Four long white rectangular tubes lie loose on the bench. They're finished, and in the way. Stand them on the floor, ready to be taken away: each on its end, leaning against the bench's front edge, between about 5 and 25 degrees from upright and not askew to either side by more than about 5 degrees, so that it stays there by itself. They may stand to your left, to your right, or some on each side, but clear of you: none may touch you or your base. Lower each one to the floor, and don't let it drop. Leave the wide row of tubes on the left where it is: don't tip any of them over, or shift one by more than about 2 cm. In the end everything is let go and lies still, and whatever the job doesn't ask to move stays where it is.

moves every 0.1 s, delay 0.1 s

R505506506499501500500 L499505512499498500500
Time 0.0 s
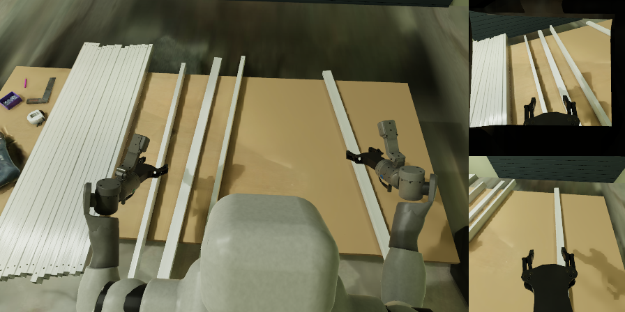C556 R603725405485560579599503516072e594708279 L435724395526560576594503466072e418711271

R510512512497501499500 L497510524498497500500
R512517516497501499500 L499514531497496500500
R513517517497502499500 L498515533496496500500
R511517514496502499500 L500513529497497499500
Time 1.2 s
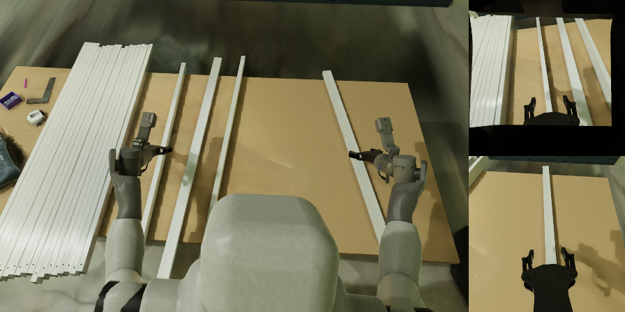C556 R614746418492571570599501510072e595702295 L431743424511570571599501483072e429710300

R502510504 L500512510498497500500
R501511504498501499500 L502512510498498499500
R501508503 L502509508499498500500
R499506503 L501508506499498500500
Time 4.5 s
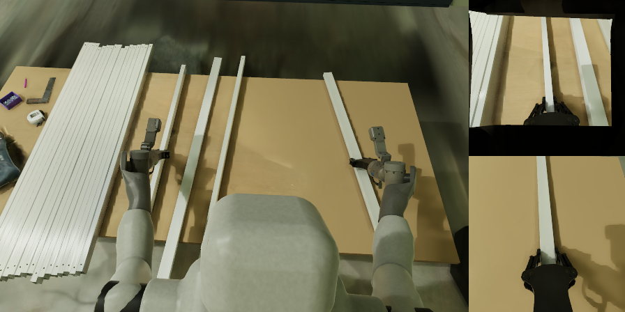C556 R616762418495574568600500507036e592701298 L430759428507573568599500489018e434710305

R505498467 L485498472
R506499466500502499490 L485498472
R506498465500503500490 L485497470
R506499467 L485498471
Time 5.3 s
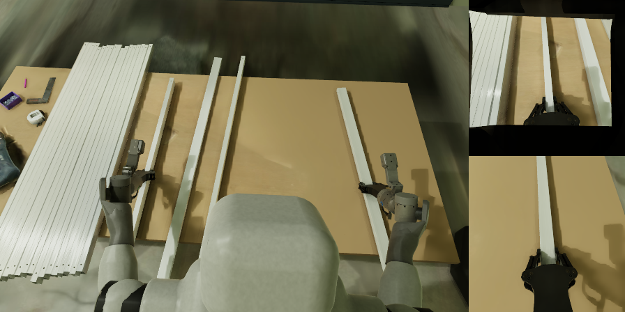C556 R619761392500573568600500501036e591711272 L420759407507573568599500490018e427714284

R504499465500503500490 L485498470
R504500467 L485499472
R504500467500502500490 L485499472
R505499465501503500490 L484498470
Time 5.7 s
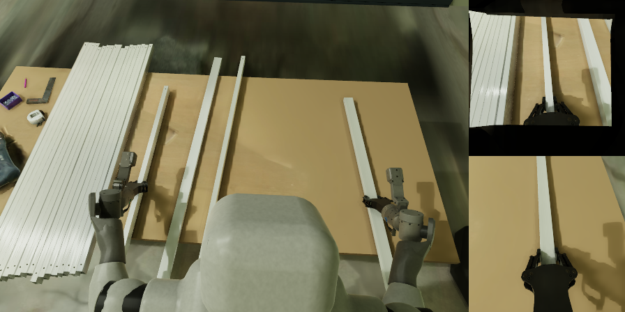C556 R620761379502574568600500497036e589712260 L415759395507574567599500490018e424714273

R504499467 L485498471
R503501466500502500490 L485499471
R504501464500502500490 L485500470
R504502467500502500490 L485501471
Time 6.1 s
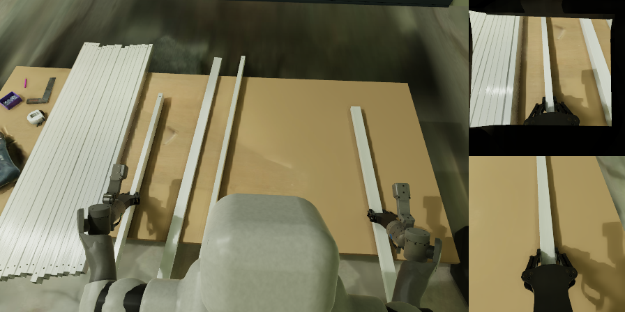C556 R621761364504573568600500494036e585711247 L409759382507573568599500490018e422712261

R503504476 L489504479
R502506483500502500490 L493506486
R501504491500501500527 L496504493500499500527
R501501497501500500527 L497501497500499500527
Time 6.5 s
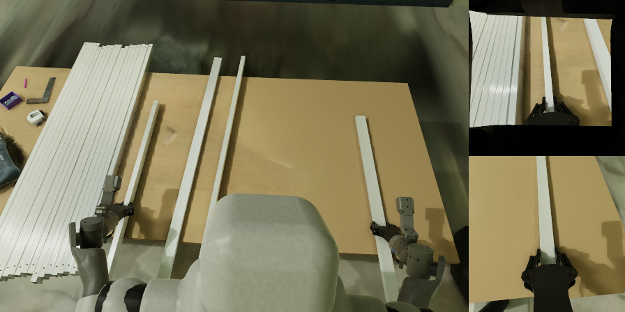C556 R622763355506573568600500491037e582710239 L406761375507573568599500490019e422710254

R501500499500500500523 L498500499500499500522
R501501499500501500506 L499500499500499500505
hold
hold
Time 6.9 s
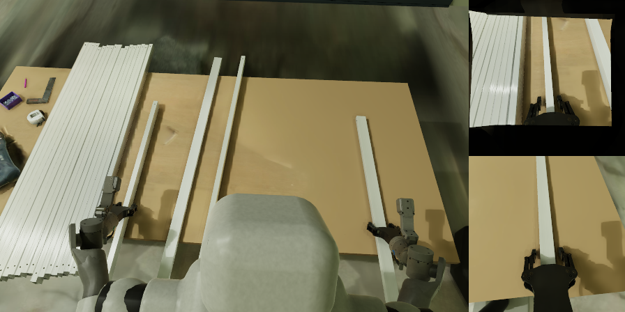C556 R622763355506573568600500491061e581710239 L405761374506573568600500491043e422710253

hold
R501495510 L500498511
R502490521 L501496523
R502490533499499500500 L503495534499501500500
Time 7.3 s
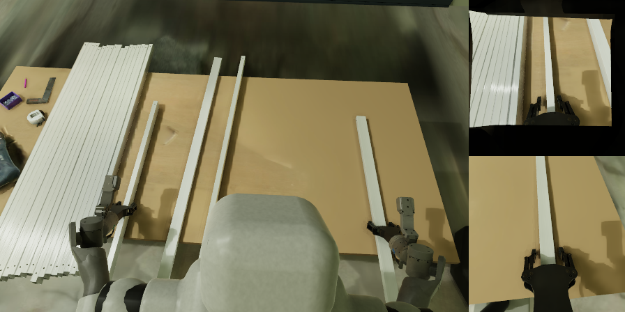C556 R622762357506573568600500491061e582710241 L405761377506574567600500492043e422710256

R503495537 L503497536
R502496533499500500500 L503498532499500500500
R502498533497500500500 L503499531497500500500
R502499537497500500500 L503499534496501501500
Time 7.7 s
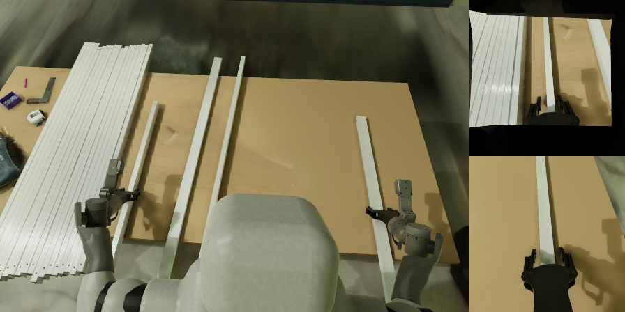C556 R623761369506575566600500491061e587712253 L406760389506575565600499492043e420712269

R503497534498500500500 L502497532
R502498532496500500500 L503499531496500501500
R503499535495500500500 L503501533494500501500
R502497534496499500500 L503497532496501500500
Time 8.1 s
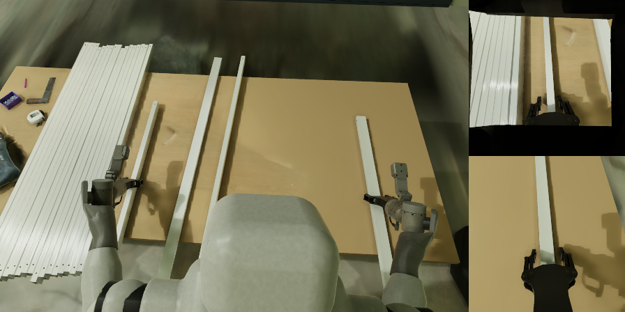C556 R624761380505578562600500491061e591711265 L407761399505579561600500492043e419711281

R502498533495500500500 L502498531495500500500
R503499535493500500500 L501499533492500501500
R502497533494500500500 L503497531494501501500e496481543
R503496531494500500500 L501496529494500501500
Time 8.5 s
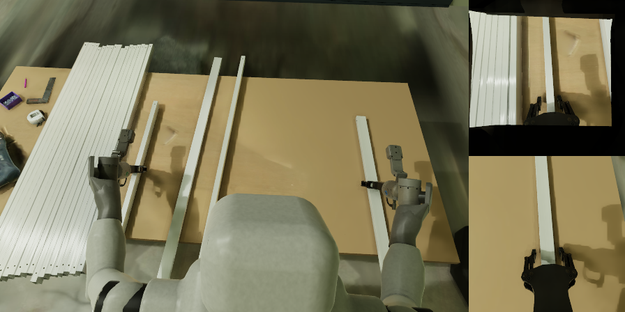C556 R625762395505584554600500491061e594706284 L409761413505584553600499491043e419706301

R502499528493500500500 L500500525493500501500
R502498526494500500500 L501497525494500501500
R502498521496500500500 L501499520495500501500
R501498514497500500500 L503499513497501500500
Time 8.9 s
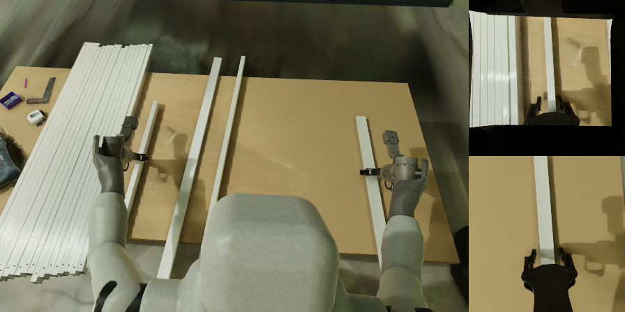C556 R626762404504588547600500491061e596699298 L409761422504588546600500492043e420698314

R499500511497499501500 L502500510497501500500
R499503510 L500501509497500501500
R501503509498500500500 L501500510497500500500
R500503507 L502501509
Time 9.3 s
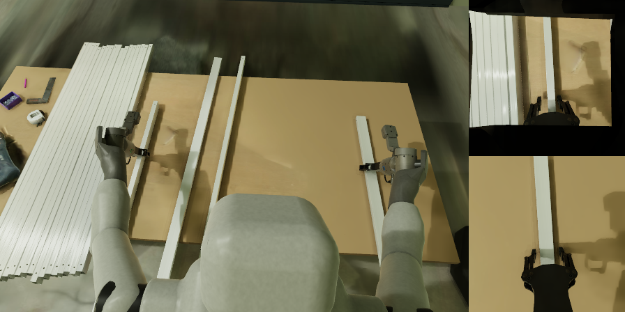C556 R627763409503590543600501491061e596693306 L410761426504591542600500491043e422692323

R499501508498500500500 L501500508498500501500
R499502507 L501501507497500501500
R499501508498500500500 L501500508
R500502505 L501499506498500500500
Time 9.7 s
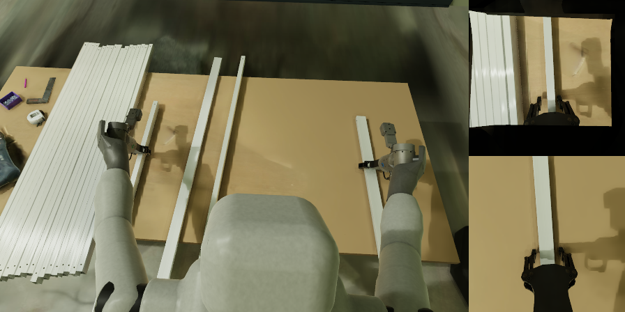C556 R627764411503591541600501491061e595689311 L410762429503592539600500491043e425687328

R499499504 L501500502
hold
hold
hold
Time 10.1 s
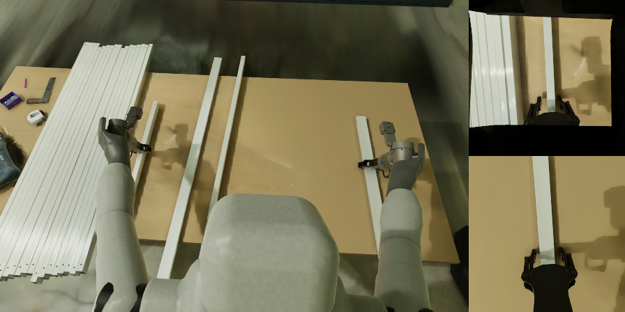C556 R627764412503592540600500491061e595687314 L410762430503593537600500492043e426684331

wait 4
R500500500500500500492 L500500500500500500492
R500500500500500500492 L500500500500500500492
R500500500500500500485 L500500500500500500485
R500500500500500500485 L500500500500500500485
R500500500500500500485 L500500500500500500485
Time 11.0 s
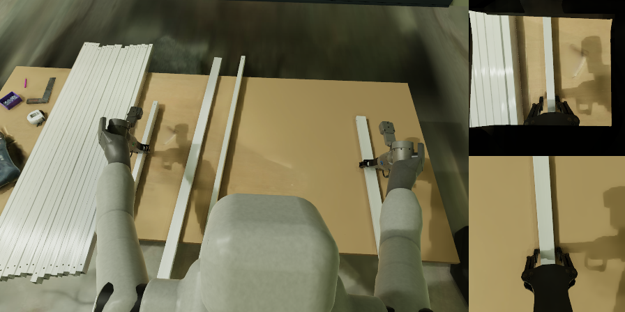C556 R627764412503592540600500491047e595687314 L410762430503593537600500491029e426684331

R500500500500500500485 L500500500500500500485
R500500500500500500485 L500500500500500500487
R500500500500500500485 L500500500500500500489
R500500500500500500492 L500500500500500500492
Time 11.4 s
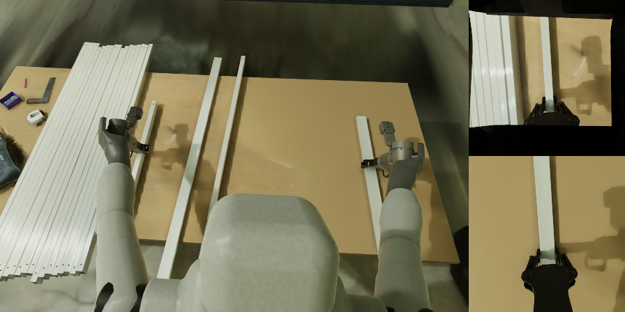C556 R627764412503592540600500491036e595687313 L410762430503593537600500491018e426684331

R500500500500500500492 L500500500500500500492
R500489493504500500492 L499488493504500500490
R499478486507500499490 L499477485508500499490
R501471475511500498490 L494470474513500500490
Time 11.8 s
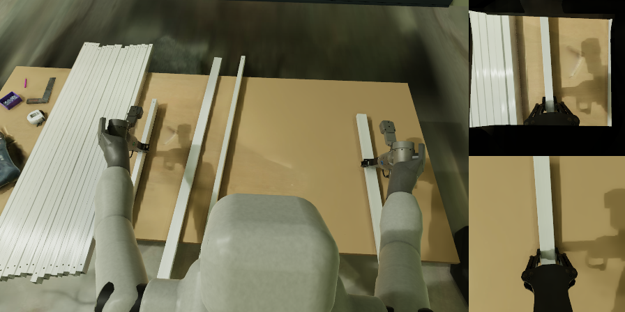C556 R626761411503590543600501491036e595691308 L411758429504591540600499491018e423688326

R500468469514500499490 L493466467515500500490
R501469462514500499490 L493467461515500500490
R501471459514500499490 L493469459515500500490
R500476462513500498490 L494475460514499500490
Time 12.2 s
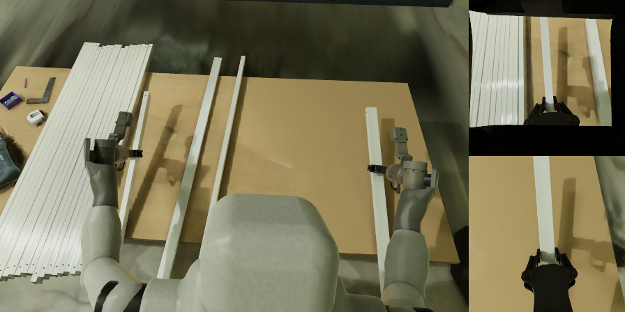C556 R625747400505580560600501491036e596704286 L410745417506581559600500490018e416703302

R499481465512500499490 L493480463512499500490
R498486470510500500490 L496485468510500499490
R500488469510501499490 L495486468511500499490
R498488467511500499490 L496488466512499499490
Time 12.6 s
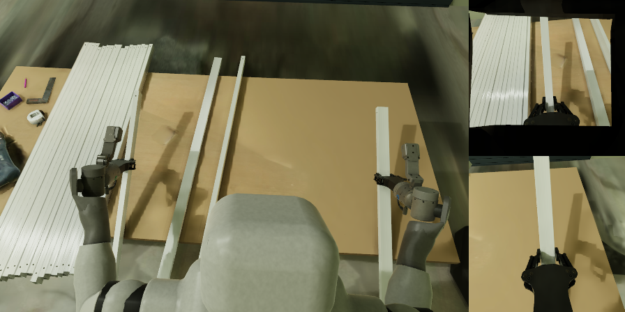C556 R625739389506570571600500492036e593710269 L408737405507571570600500490018e416709284

R498491467510500500490 L496491466511499499490
R499493466510501500490 L496494465511499499490e513500448
R499493465511501499490 L495494463512499499490e516497445
R499496466510500499490 L495498463510499500490
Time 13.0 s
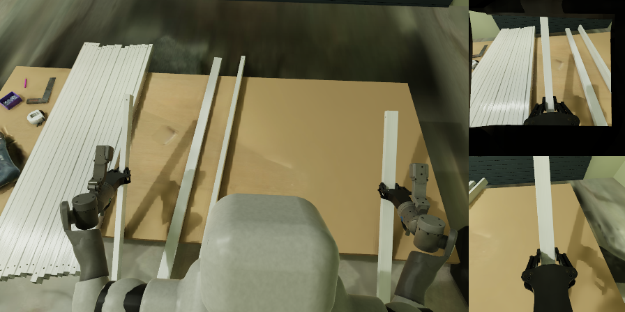C556 R624734377507557582600500491036e584713253 L407731393508556582600500491018e420711264

R499499465511500499490 L495501463511499500490
R499499463512500499490 L495501462513500499490
R499503465510501500490 L495505465510499499490
R499505466510501500490 L494509466510499499490
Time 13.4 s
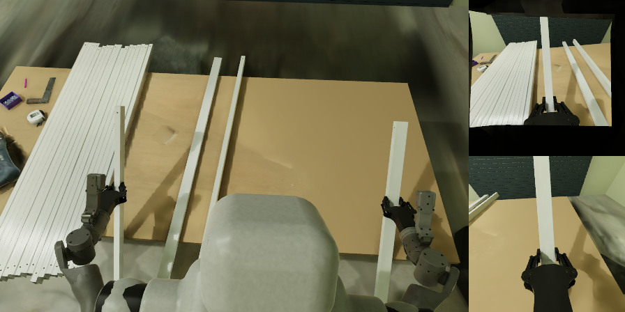C556 R622732363508540591600500492036e572710236 L406731378509538592600500490018e431709243

R498506466512500500490e484485468 L495509465513499499490
R500510468510501500490e493484470 L494513468510499499490
R500516469509501499490 L495517470509499499490
R497516470511500499490 L495517469512499499490e506489484
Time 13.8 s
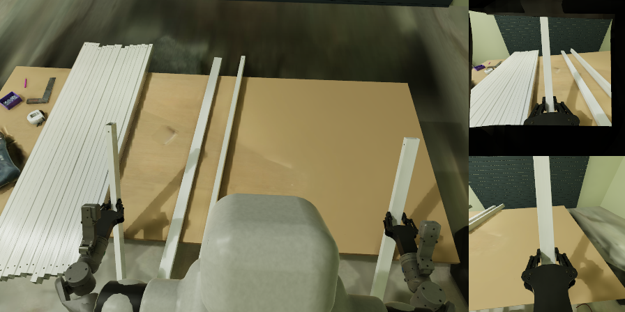C556 R622733351509523597600500491036e566705225 L405733366510522597599501490018e440705233

R499516471510500500490e500489485 L495520470510499498490e499489486
R500519473509501500490e508491487 L498526473508500499490
R498523473510500499490 L497526475510500500490
R498524475509499500490 L497526477509499499490e494502504
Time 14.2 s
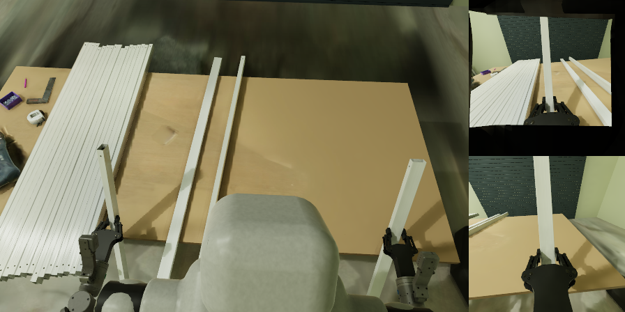C556 R621738341509509599600499491036e564702221 L404739356510507599600501490018e442703229

R500525478508500500490e511502504 L497528481507499498490e489503506
R500525481508501500490e516504507 L499531482506501499490
R499526483506500500490 L498529485506500500490
R500515491504499500490 L497517493503499500490
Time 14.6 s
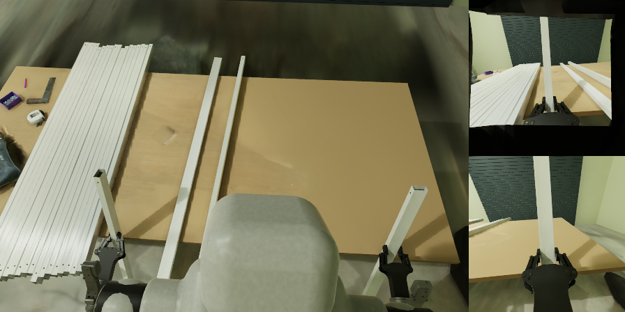C556 R620749331509495599600500491036e568704223 L403752346509493599600500491018e439705233

R501511495 L497513496501499500490e490502507
R501511495503500499490 L498513495502500500490e488502508
R501513494e510503508 L499515495
R502510496e510502506 L499512497
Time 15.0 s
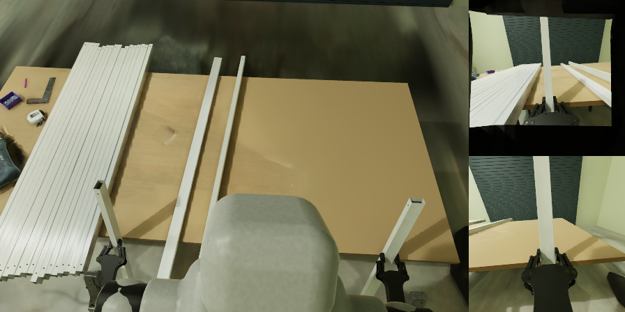C556 R619755327509491599600501491036e570706227 L403759343509491599600500491018e437707237

R501508497501500499490 L498508498502500500490
R500505498 L498506499
R501504499 L498506500
R502504498 L498505499
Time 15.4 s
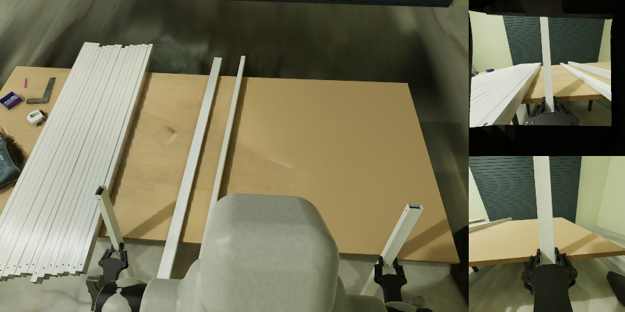C556 R619759326509490599600500491036e572707229 L403763342509489599600499491018e436709240

R502504499 L498505499
R501504499 L498504499
L499504499
L499504498
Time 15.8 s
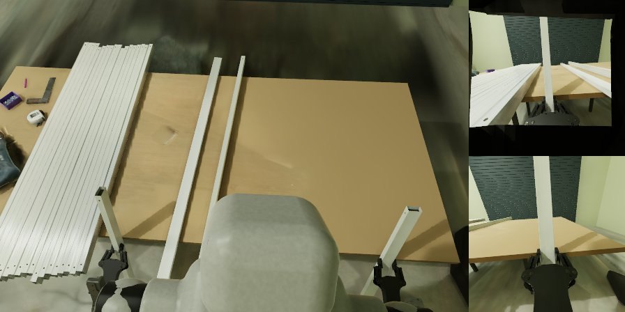C556 R619761325509490599600500491036e572708230 L402764342509488599600500491018e436710242

L500504497
L500504497
L500504498
L500504498
L500504497
L500504497
L500504497
L500504497
L500504497
L500504497
L500504497
L500504497
R501502506 L501504500
R501504511 L501505503
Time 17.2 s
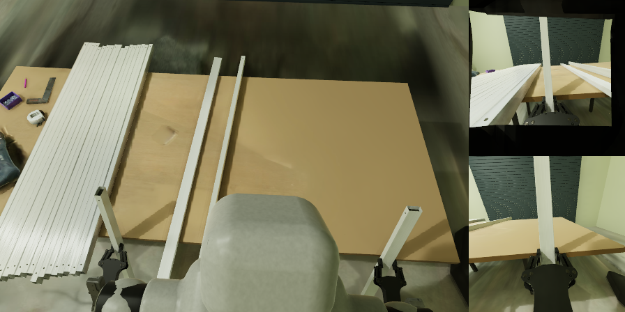C556 R619761326509490599600500491036e573708231 L402764342508488599600500491018e435710243

R501503509501500500527 L501505502499500500527
R500502504501500500527 L500504499499500500527
R500502501500500501520 L499502499499500500520
hold
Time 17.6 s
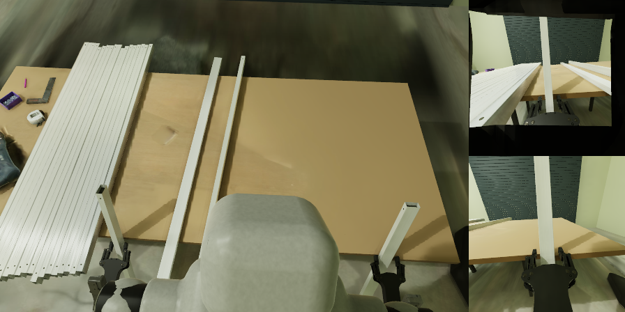C556 R620762328509488599600499491059e574709233 L402765343508489599600500491041e435710243

hold
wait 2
R499497490 L500491488499500500500
R498493479 L501483476497500500500
R498490474499500500511 L507478472493500501500
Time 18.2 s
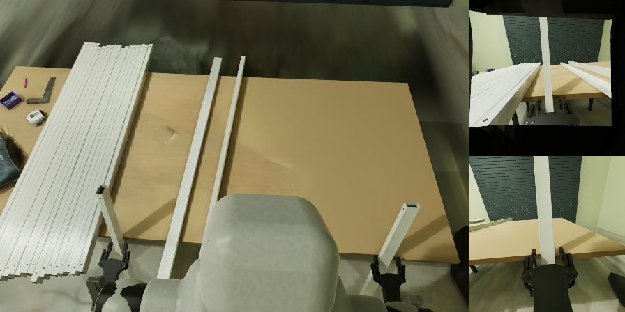C556 R620761327509488599600500491061e574709233 L402764342509489599600500491043e436709241

R499487475499500500511 L512474477490500502500
R499484476500500500507 L514471480490500501500
R498485480 L519472488492500501500e506462462
R499486485 L524474496492500501500e502463468
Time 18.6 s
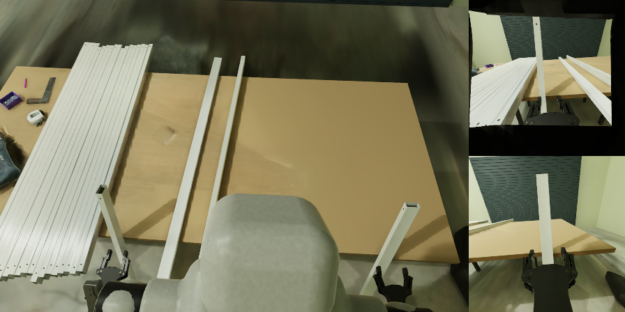C556 R619756318508488599600500492071e571704224 L406755332509502600600499491043e441698224

R500486488 L531476500492501500500
R500492492 L530478506496501500500
R500498496 L530481512e499483489
L530483515e492485492
